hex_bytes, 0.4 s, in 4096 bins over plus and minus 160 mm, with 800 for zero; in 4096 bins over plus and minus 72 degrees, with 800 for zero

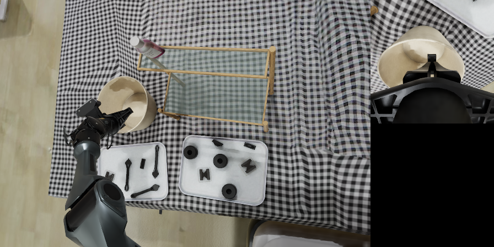R 408 289 6, -20 6 98, -85 -50 -14, 51. L -473 753 121, -20 94 26, -84 -3 -54, 5. Camera 931, -30 95 13, 95 30 0

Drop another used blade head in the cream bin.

8197EC81B80B8117FC6BA7627B886B7F07E17A4855
